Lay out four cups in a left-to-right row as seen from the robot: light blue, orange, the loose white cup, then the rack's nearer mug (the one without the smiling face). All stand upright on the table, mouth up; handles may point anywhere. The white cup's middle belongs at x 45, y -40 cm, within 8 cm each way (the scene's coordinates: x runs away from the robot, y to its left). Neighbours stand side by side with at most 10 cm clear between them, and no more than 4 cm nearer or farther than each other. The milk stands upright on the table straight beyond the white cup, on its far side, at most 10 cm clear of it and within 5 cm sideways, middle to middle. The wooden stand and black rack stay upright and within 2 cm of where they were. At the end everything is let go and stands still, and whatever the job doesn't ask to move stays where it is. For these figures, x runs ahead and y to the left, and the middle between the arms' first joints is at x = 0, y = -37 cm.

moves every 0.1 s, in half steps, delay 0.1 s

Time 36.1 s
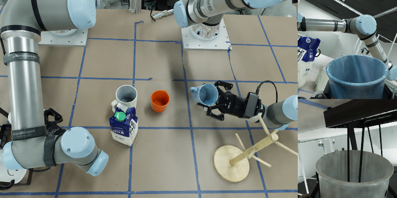C559 R400667328413504549451485414087 L552662352404493527528470591070

R500498500500500500460 L478606546422516463490
L482600536436512471490
R500486504500500500460 L488598524458508480490
R498472506500500500460 L492598514474506486490
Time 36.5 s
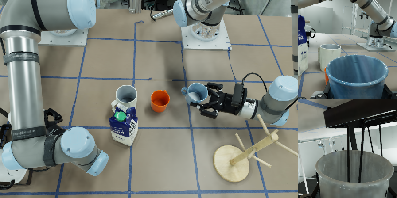C559 R400667328413504549451485414085 L549675358407517532531495595070

R496456510500500500460 L496584508486504492490
R496444512 L498572504494502496490
R494422518 L498560504
R492404522 L498552502
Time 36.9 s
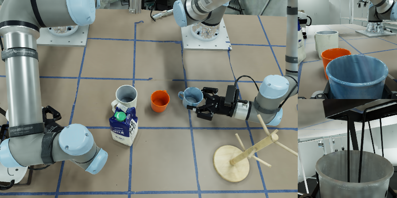C559 R400662329413504549451485414085 L549684358408523532533500595070

R492390526 L498536502
R490382528 L498524502
R492394526 L500514502
R492408522 L500508502
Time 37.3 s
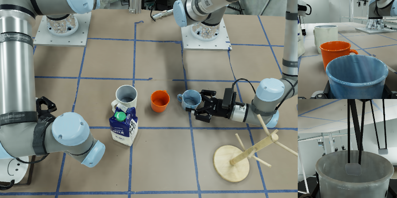C559 R399649332413504549451485414085 L549688359408523532533500595070

R494436516 L500506500
R496460510
R498478506
R500488502
